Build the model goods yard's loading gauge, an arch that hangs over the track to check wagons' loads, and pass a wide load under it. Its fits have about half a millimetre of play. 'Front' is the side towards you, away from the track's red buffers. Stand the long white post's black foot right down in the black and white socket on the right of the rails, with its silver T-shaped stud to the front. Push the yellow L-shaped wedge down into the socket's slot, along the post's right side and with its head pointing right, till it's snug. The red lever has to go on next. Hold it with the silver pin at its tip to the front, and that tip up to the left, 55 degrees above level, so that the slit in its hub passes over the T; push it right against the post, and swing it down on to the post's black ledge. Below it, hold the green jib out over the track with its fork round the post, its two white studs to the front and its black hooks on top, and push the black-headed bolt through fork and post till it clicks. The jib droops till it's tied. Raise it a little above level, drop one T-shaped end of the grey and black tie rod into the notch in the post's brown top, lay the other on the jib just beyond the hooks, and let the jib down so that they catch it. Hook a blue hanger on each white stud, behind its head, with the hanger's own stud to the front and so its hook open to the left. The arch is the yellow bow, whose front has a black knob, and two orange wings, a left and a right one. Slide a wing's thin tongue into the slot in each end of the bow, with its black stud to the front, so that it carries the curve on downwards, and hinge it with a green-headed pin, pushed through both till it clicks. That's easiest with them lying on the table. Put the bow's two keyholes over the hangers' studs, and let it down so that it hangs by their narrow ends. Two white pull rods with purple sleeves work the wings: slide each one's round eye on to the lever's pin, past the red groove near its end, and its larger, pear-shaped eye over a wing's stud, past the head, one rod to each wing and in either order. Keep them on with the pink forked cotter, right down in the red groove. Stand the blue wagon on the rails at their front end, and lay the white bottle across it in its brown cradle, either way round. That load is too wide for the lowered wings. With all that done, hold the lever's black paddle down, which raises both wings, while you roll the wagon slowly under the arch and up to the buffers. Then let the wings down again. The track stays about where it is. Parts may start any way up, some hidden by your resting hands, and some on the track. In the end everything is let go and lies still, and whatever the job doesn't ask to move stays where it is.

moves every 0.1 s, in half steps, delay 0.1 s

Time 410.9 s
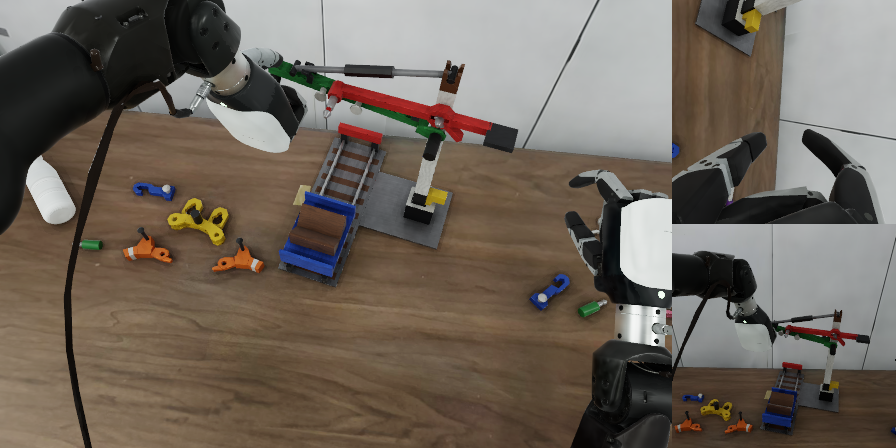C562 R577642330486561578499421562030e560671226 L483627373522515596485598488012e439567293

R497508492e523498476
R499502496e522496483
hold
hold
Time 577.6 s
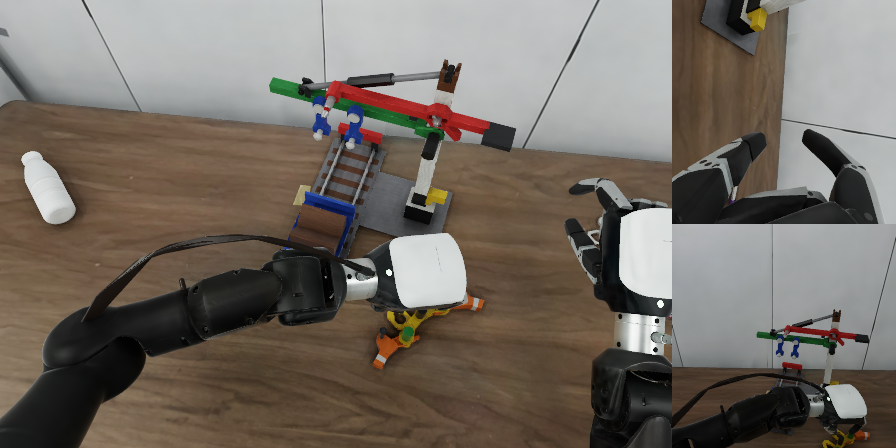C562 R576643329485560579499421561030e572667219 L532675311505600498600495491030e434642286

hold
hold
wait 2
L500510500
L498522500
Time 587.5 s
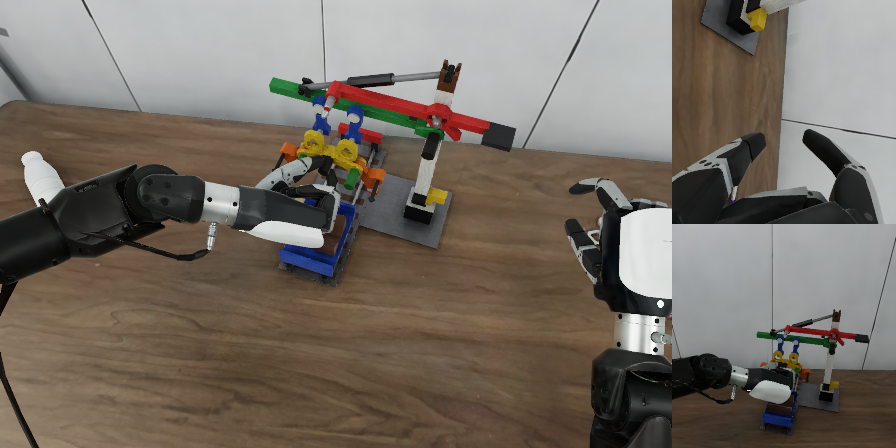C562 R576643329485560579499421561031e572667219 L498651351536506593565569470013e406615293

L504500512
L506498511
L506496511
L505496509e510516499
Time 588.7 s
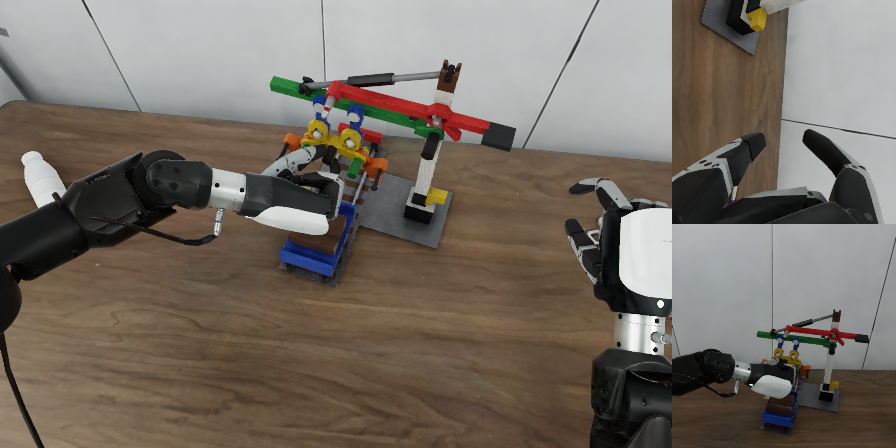C562 R576643329485560579499421561031e572667219 L500652356536507593565570470013e410618293

hold
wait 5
L500504500
L498508500
L500510500
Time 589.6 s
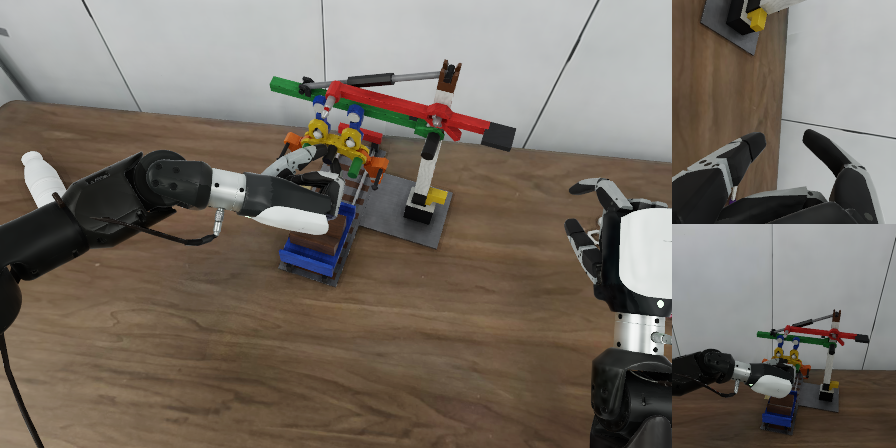C562 R576643329485560579499421561031e572667219 L500652356536507593565570470013e410618293

L502512498
L502512498
L502514498
L500512498
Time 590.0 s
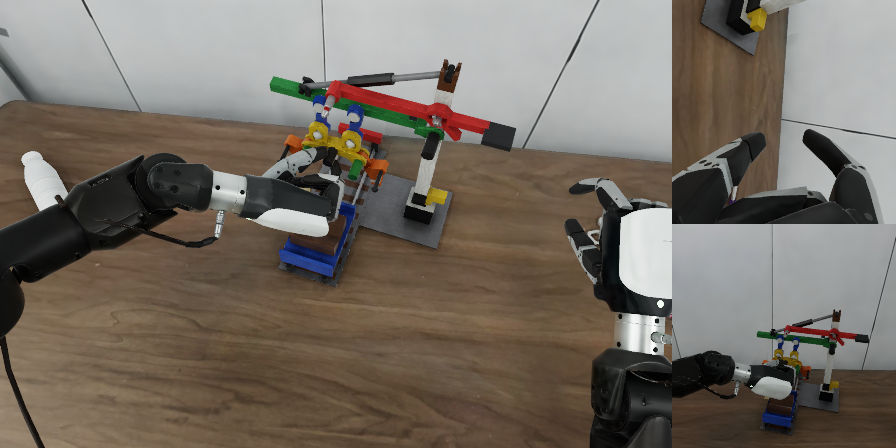C562 R576643329485560579499421561031e572667219 L500653356536507593565569470013e411619293

L500512498e501518496
L502510498e501516496
L502506500
L500506500
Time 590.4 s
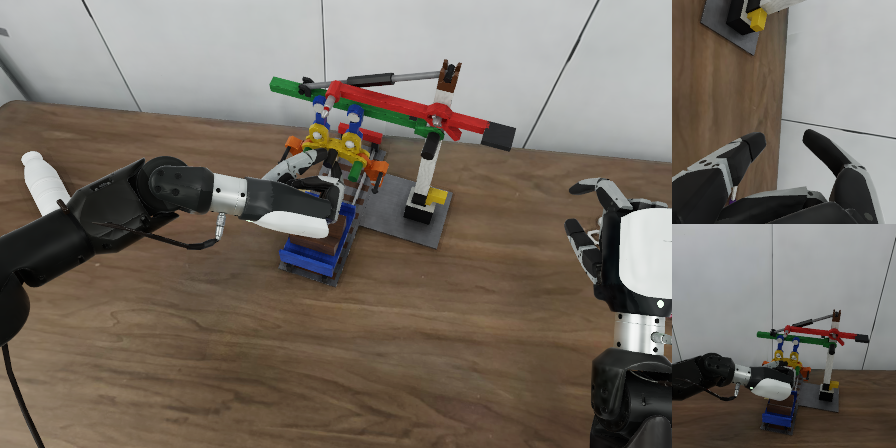C562 R576643329485560579499421561031e572667219 L500654356536506593566569470013e411621293

L500504500
L500504500
L500504500
L500504498
L500504498
L498504500
L498504500
hold
R518502510492504497500 L500500500498500500527
R535504519483508496500 L502496500500500500527
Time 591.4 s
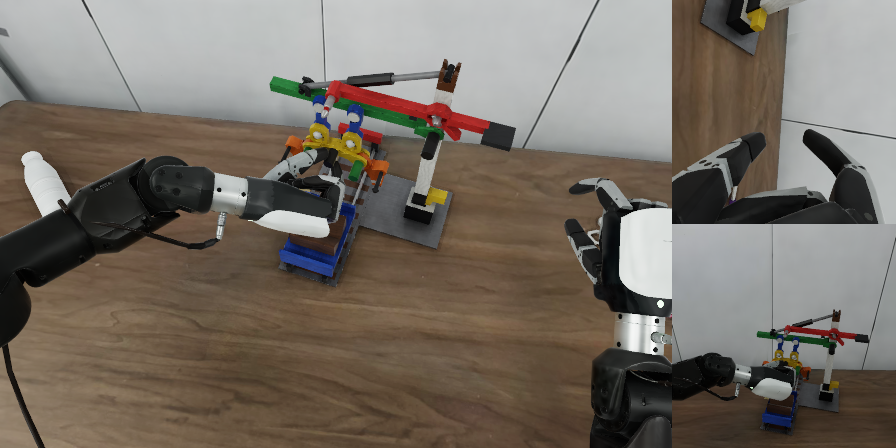C562 R577643330485561578499421562031e573667220 L500654357536506593566569470014e411621293

R557504528477512493496 L504494499500500500517
R567504533473514492500 L504494499500500498505
R550500523481510493500 L502494500
R547506519483510494500 L501494494
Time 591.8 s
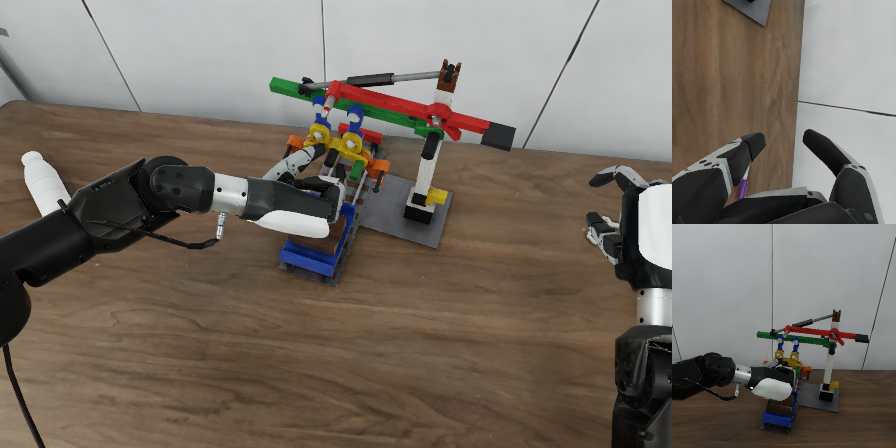C562 R586645334493573568502432573031e578663225 L500655357536507593565570470029e411621293

R555520518477514495500e511480533 L501494490
R551522515477512497500e504484530 L499494490
R552520513480512499500 L490492487
R560528510475514497500 L485494480
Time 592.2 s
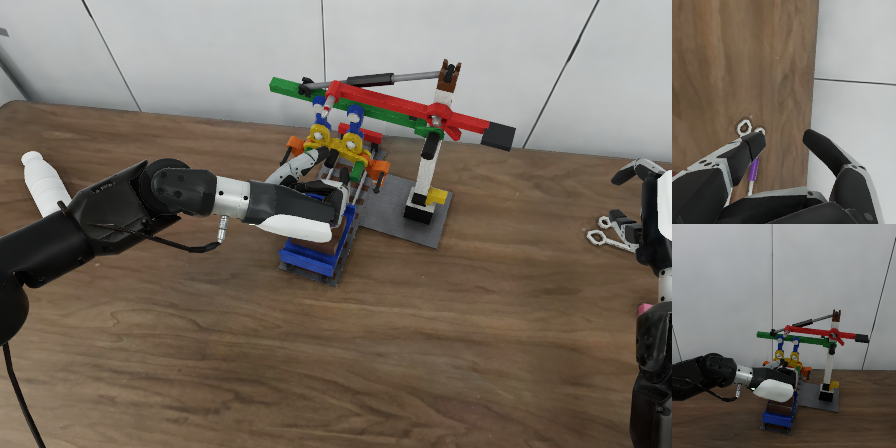C562 R596649337500582557507443582031e580659230 L501654354537507593565569469029e410621292

R551524507480512499500 L489494479
R555524504478514499500 L487496478
R561530501474516500500e507478531 L486498476
R551522501480514499500e500484528 L487498482
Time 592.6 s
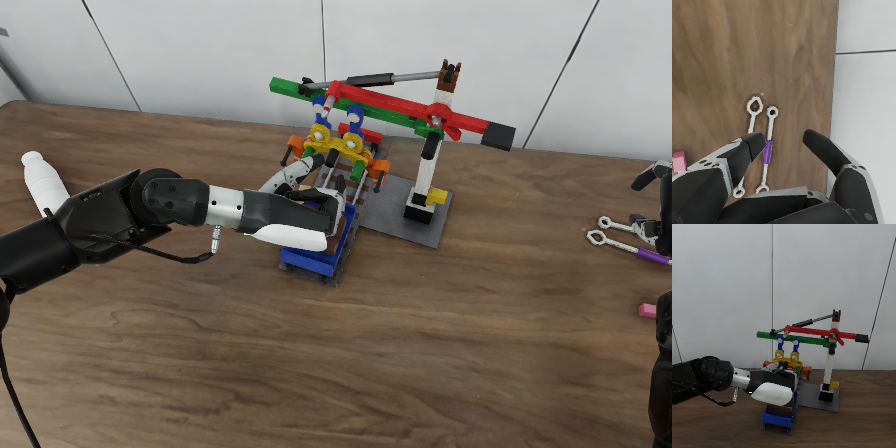C562 R608656338506592540515460590031e583654235 L499652350537507593566569469029e406620291

R548520497480514503500 L491500491
R551528493474516504500 L494500499
R545524491480512503500 L496498501
R543526490482512503500 L496498503
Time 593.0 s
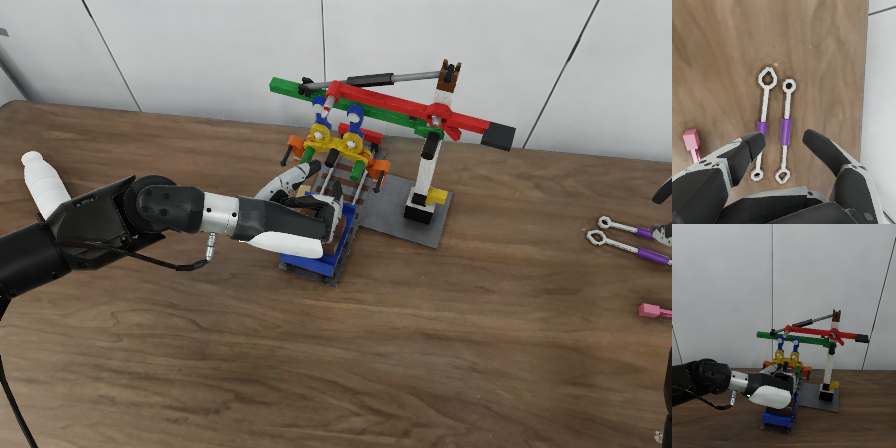C562 R615661337507596527523472593031e584651239 L498653348537507593566569469029e404620291

R546542483476516503500e497486523 L496500503
R542540482478514503500e493490523
R527538488485510506500
R517538491489508506500
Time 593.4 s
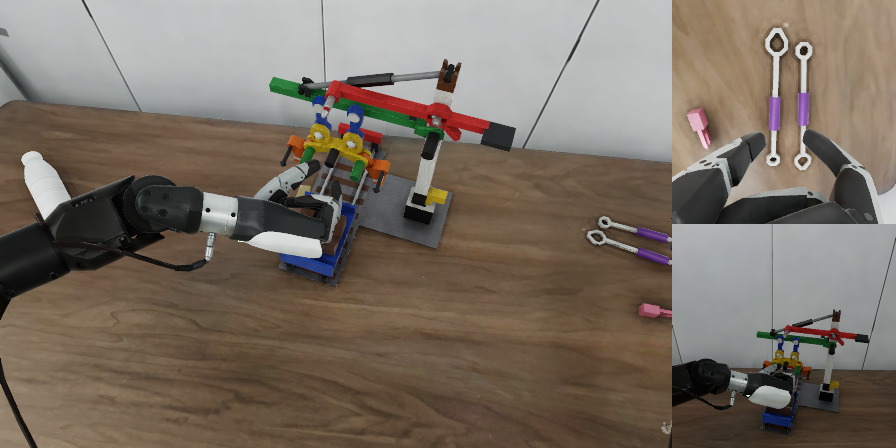C562 R624668334508599514533485593031e584648242 L498653348537507593566569469029e403620291

R515538492489506506500
R515534492490506503500
R511522494494504501500
R506516497
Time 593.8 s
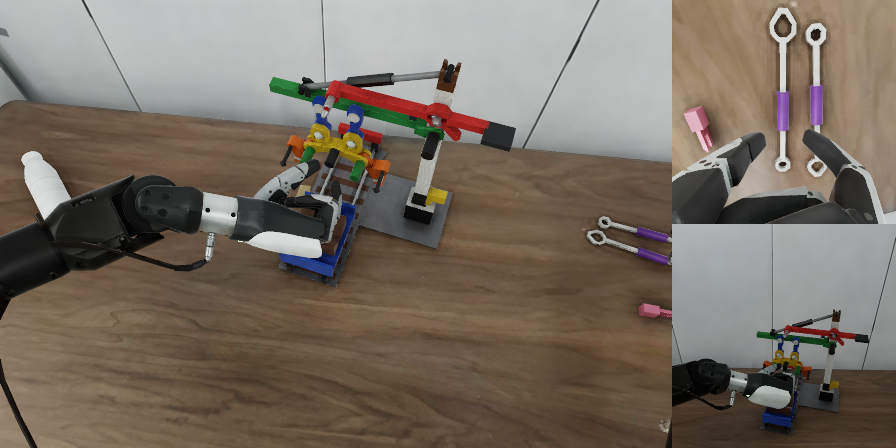C562 R627675332505600506537493592031e584647244 L498653348537507593566569469029e403620291

R504514499498502500500
R504518497e487506508
R502518500e487506508
R498516502
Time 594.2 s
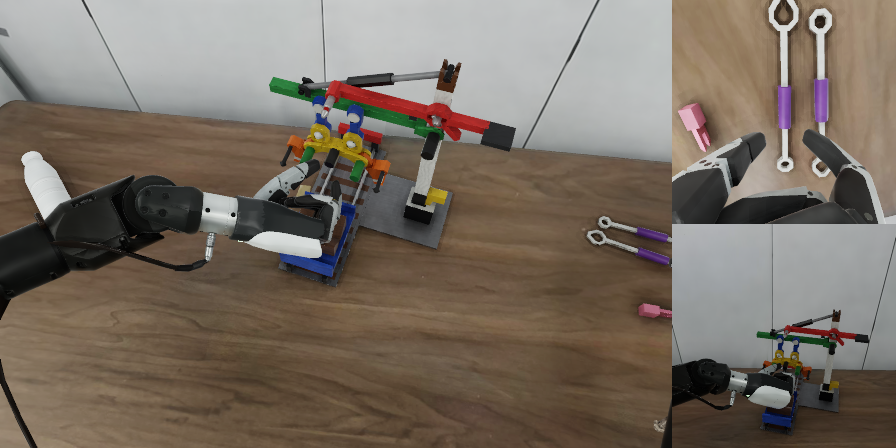C562 R628678331505600505539494592031e583648245 L498653348537507593566569469029e403620291

R500516500498500500500
R502512498
R500506500
hold
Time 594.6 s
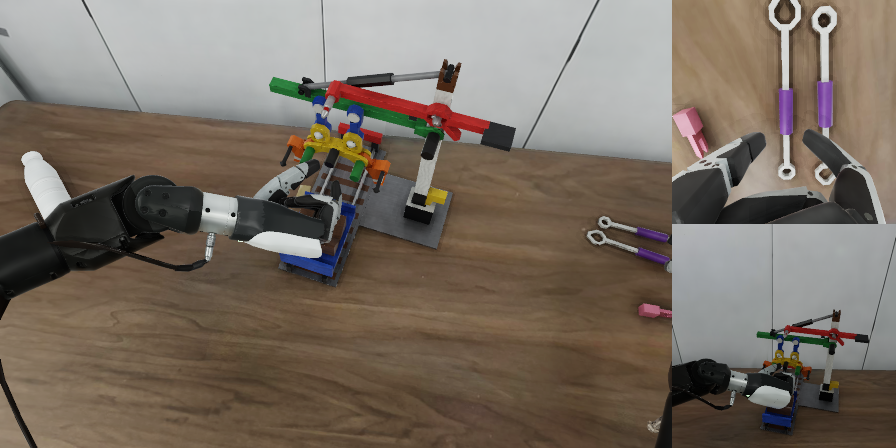C562 R628680331504600504539495592031e582648245 L498653348537507593566569469029e403620291

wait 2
R500512502
R503524504
R500534502
R498534500
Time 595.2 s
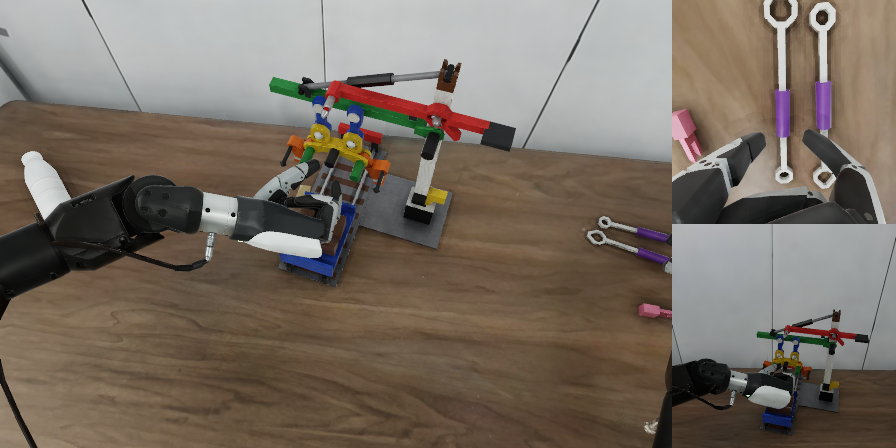C562 R629682332505600505539494592031e582648245 L498653348537507593566569469029e403620291

R498526500
R498522500
R498514500500500500487
R498508500500500500487
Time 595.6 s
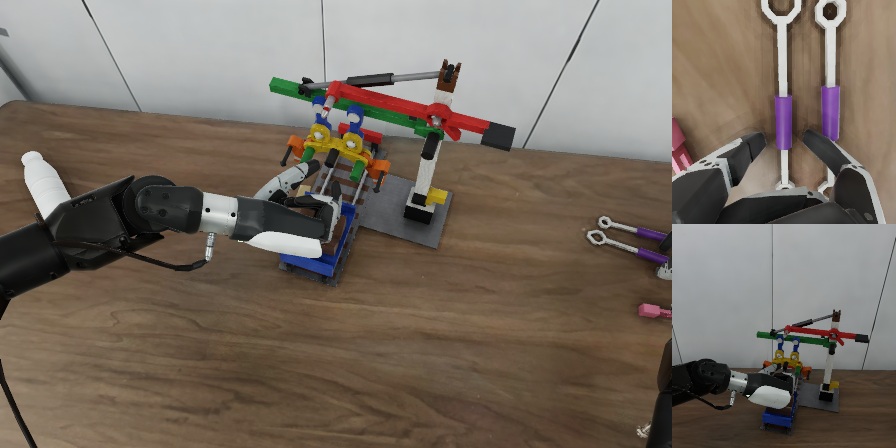C562 R629687332505600505539494592026e581649246 L498653348537507593566569469029e403620291

R498508498500500500482
R502506498500500500486
R500506498498500500493
R500504498498500500493
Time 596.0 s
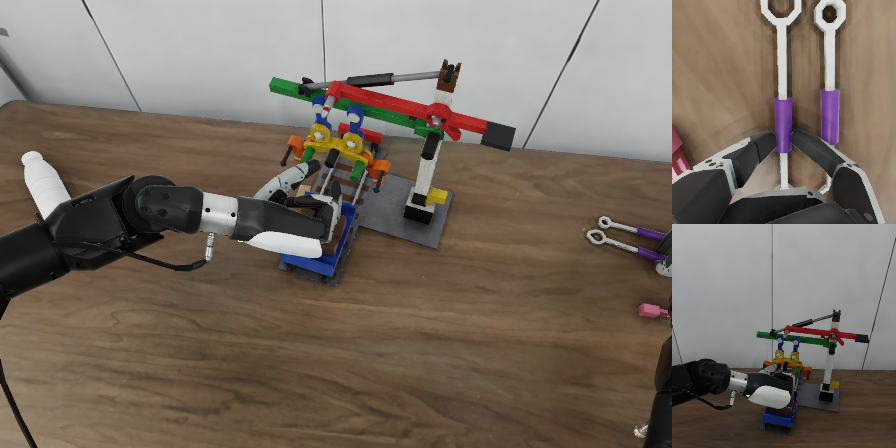C562 R628687332505600505539493592011e580649246 L498653348537507593566569469029e403620291

R502504498498500500493
R501504496
R503496493
R503486493500502500494
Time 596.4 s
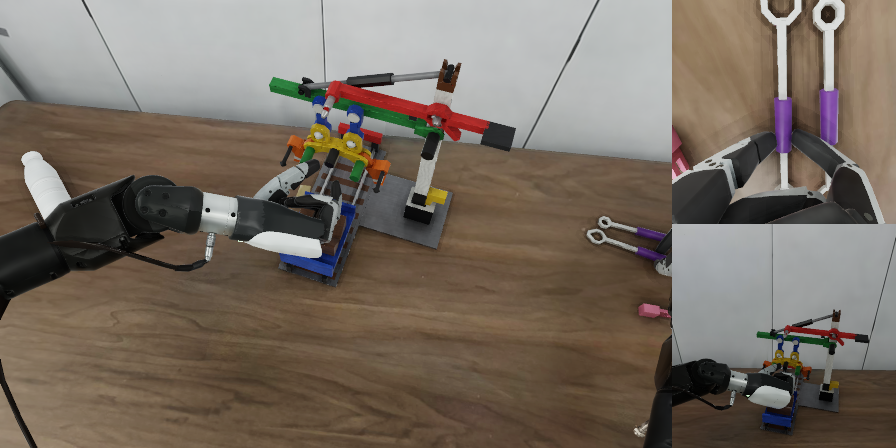C562 R628687332504600505539494592011e580649246 L498653348537507593566569469029e403620291

R503470490e499506494
R502454488
R501448490
R500452488
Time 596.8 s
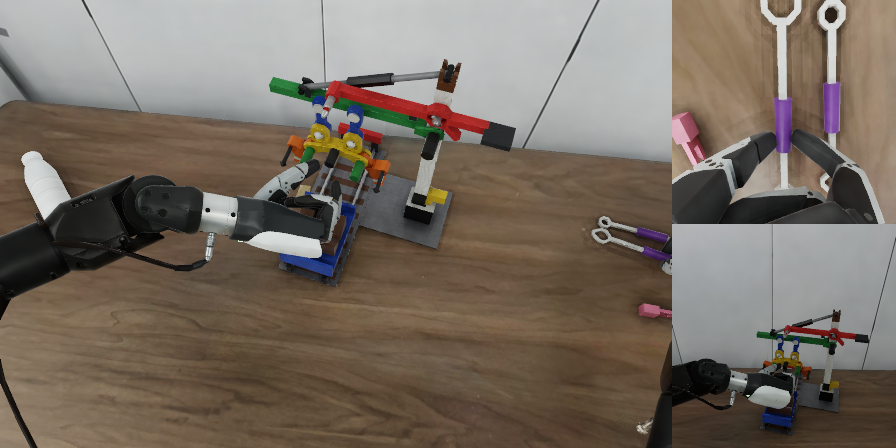C562 R628681330504600504539495592011e581649245 L498653348537507593566569469029e403620291

R505470489
R505486493
R503498495
hold
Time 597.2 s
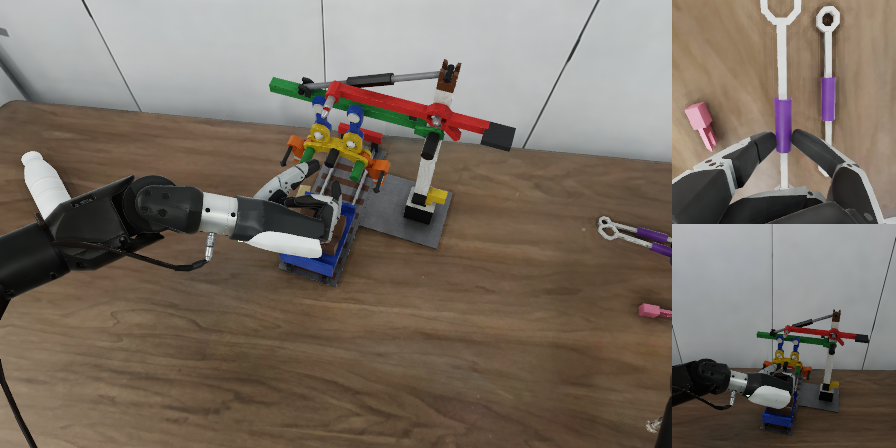C562 R628677329505600504539494592011e582650244 L498653348537507593566569469029e403620290

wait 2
R484480490501494494494 L490480487497498492500
R467460483502488488494 L480460475491494483500
R450438473503482481494 L468438460484492476500
R438428464503478475494 L461426453480490473500
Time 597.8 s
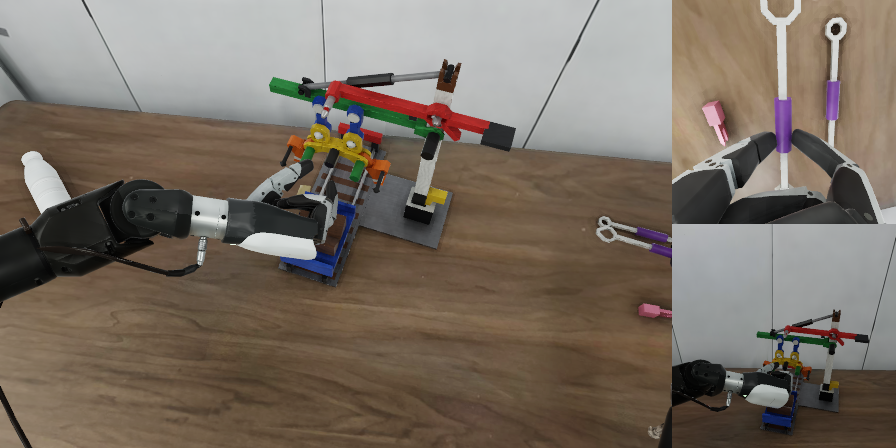C562 R624672327509599506535492593011e582652240 L495648346535508593571563468029e398620288

R432420461504476473494 L454418448480490471500
R430418462506476473494 L454418446479490469500
R430418462506474471494 L454422448480490471500
R430416462504474471494 L454426450480490471500
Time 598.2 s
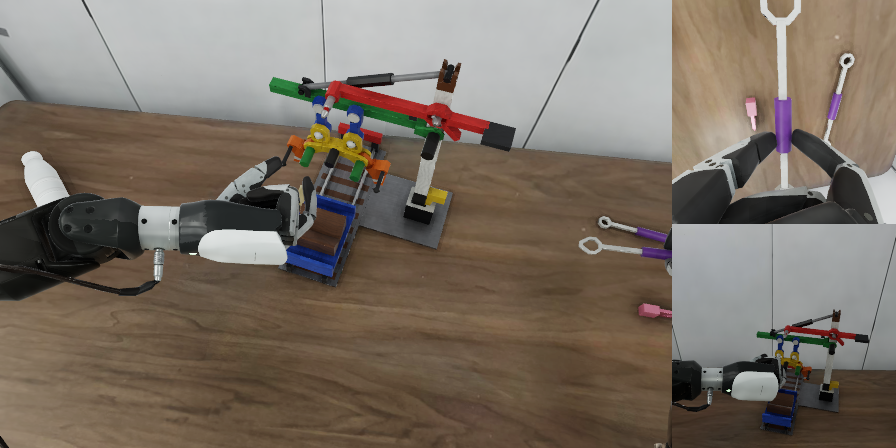C562 R609654319526596512516484597011e584655233 L486630335530518594586537466029e385617281

R437428467504478473494 L458446462482492474500
R444436476507480477494 L462462473484492476500
R453452483503482481494e527482488 L469476482487492480500
R450458487503482477494e527480490 L470486488485492478500
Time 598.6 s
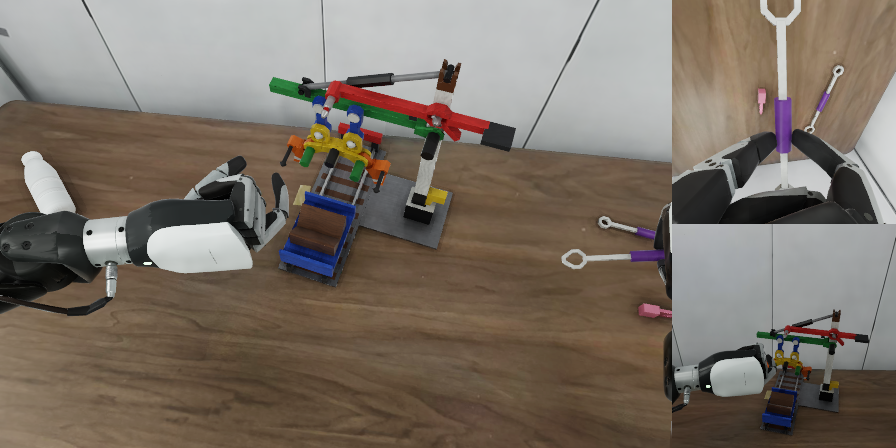C562 R598642314538591518499480598011e587654230 L479622330527524593593519468029e377617275

R442460490504478473494 L467490493480490473500
R455472494505482481494 L473496496485492482500
R452476501505482481494 L471500496485492482500
R442476504506478473494 L467496497482490472500e487540466
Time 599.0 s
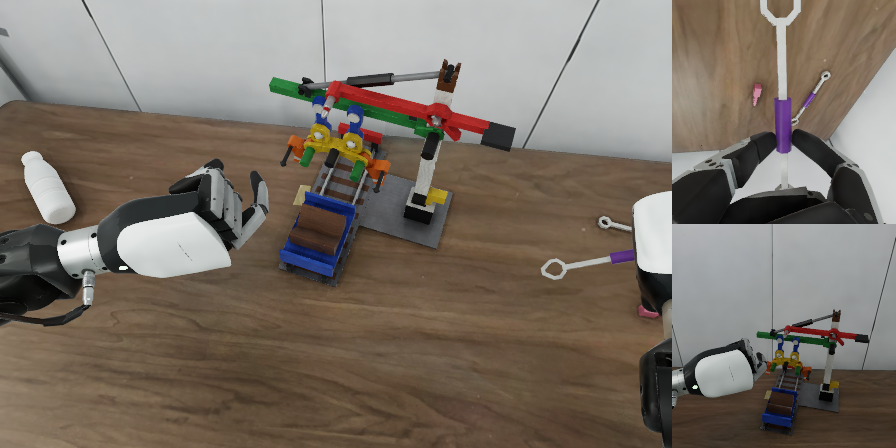C562 R590637313547585525487479597011e589652229 L474620330527530592596503471029e373620270

R422474507506472469494e509486509 L460496500479488469500e486550460
R418474508508470471494e510484513 L460502500475488467500
R420472508508470471494 L461502498475488467500
R422472507508470469494 L461500498477488469500
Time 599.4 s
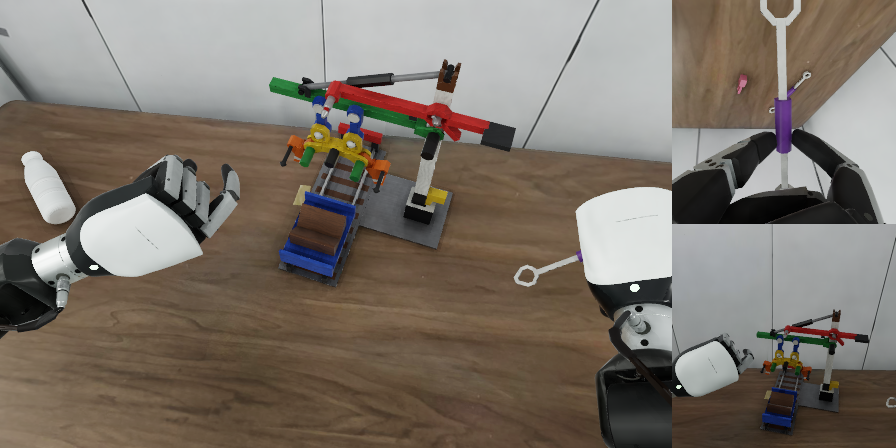C562 R575632313558572538465481592011e590650231 L465619331527539588595476482030e370627263

R421472509508470469494 L461500496477488469500e496552458
R421472509508470471494 L461500498477488469500e500558456
R419470510508470471494e511466535 L461502498477488467500
R418470508508470471494e514458538 L463504495477490469500
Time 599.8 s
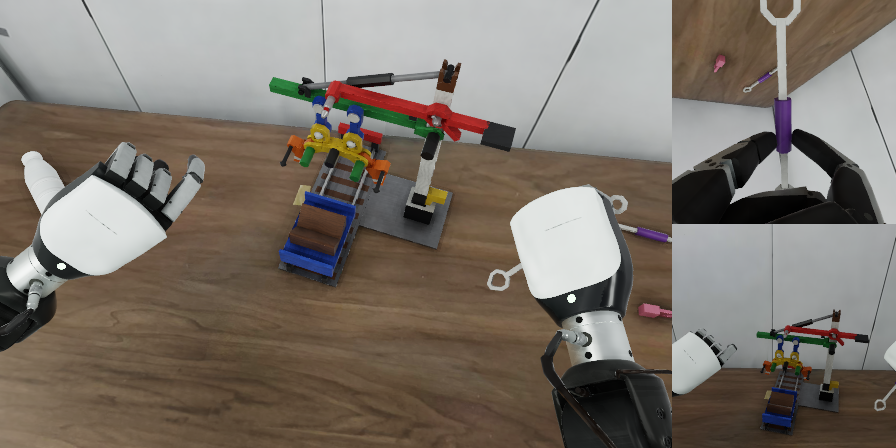C562 R562628314563560550447486584011e590647235 L457618331528545585590457493030e369634257

R448478505507480481494 L477504495485494482500e508542471
R451476507507482481494 L477498497487492482500e514550470
R438476507506478475494e506458540 L471496498482490472500
R448480505505482481494e513454533 L479498497487494480500
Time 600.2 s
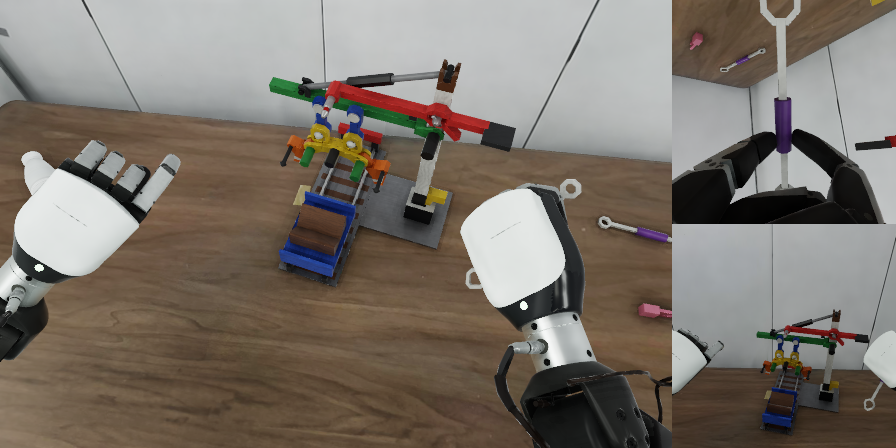C562 R551625315563548561434492575011e591642240 L451618331531551580583444504030e370641251

R448478505505480479494 L477498497487494480500e514538474
R438472507506478475494 L471498498480492473500e522548471
R450478505506482483494 L479498497487492480500
R444478506506480483494e500448540 L479500497487492480500
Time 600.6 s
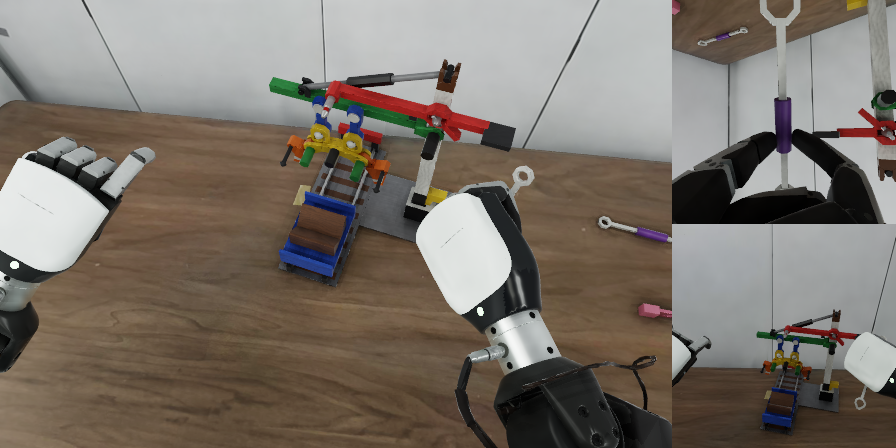C562 R539621316561537570424501565011e592634248 L445618332534555576572433516030e373648246

R434478507504476475494e499432551 L474500500482492472500
R448480505505482479494 L478498501487494480500e525538480
R447482512505480479494 L477510507487492480500e538548480
R434490518504476473494e484448545 L472522514482490472500
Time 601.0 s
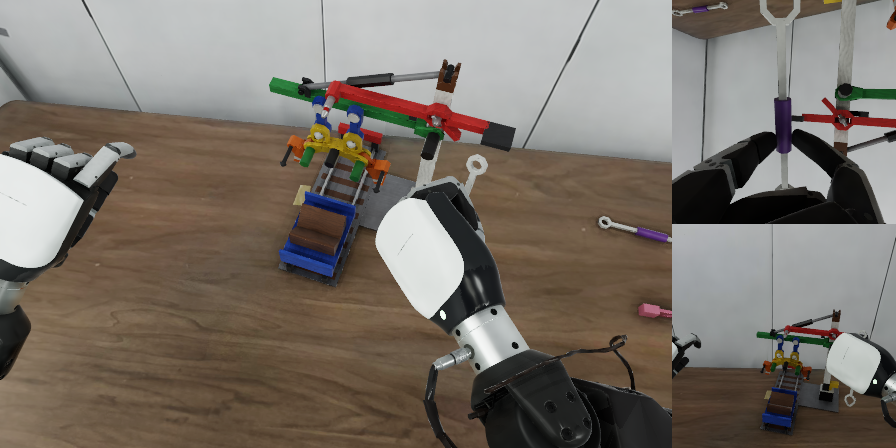C562 R530619317556527578418511556011e591626255 L440619333539557572561425526030e376653243

R449494513503482481494e491448536 L479520511487494480500
R453504523504484483494 L479532521487492482500e536538487
R446516534505482479494 L476546532485492478500e549544489
R452522531501484480494e482466529 L480548529483492478500
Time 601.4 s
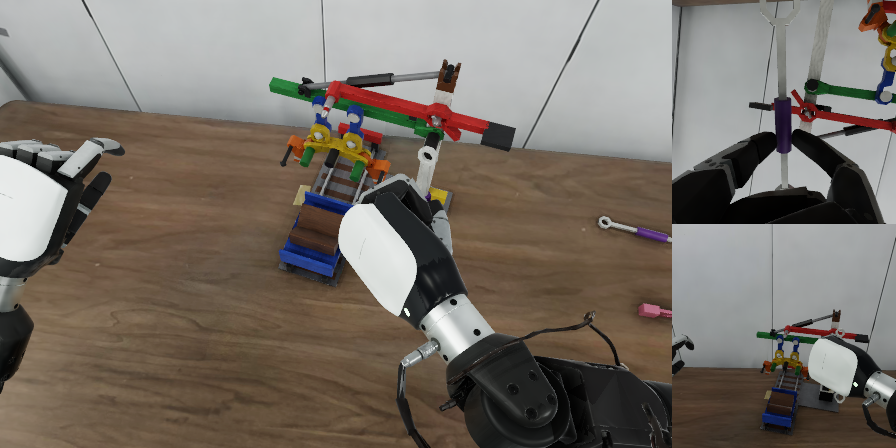C562 R519620321549518585413521545011e588619260 L435624337543558569548421537030e381659241

R452530533499484482494e482460531 L480548529483492480500
R454528543503482479494 L480546531485492478500
R456530547505484479494 L479550535485492478500e542528500
R454536545501484480494 L479548535485492478500e545528502
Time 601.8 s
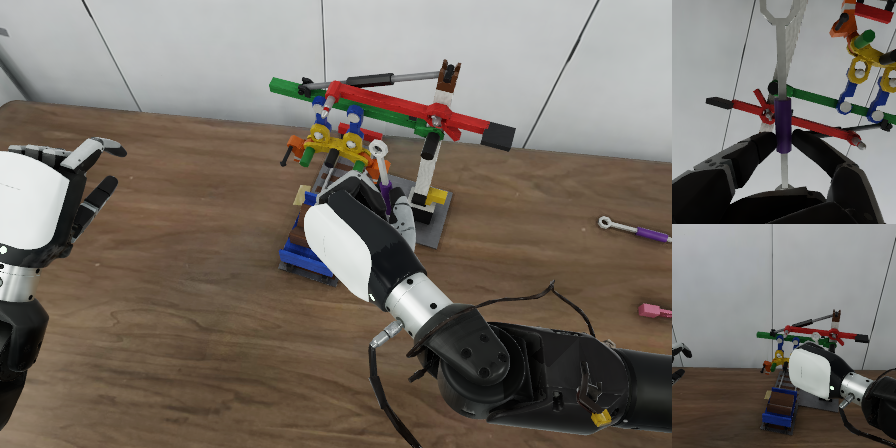C562 R511626328541511591412532536011e584614266 L431635343547560564536420548030e388664240

R452540543499484478494e465464535 L481544533486492476500
R455534541501486480494e463456538 L482538531489492479500
R468516529504490485494 L491524522492496487500
R476510528503492490494 L494518517494496489500
